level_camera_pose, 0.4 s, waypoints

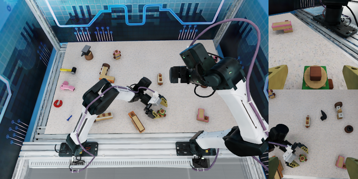R 200 569 394, -3 80 61, 100 1 5, 93. L 140 882 361, 81 26 -53, -55 -1 -83, 76. Camera 933, -2 87 49, 100 2 0
R550642348497580561600501505093 L535721340581526447445499417076

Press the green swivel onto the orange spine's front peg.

L535722340581526447446499416075
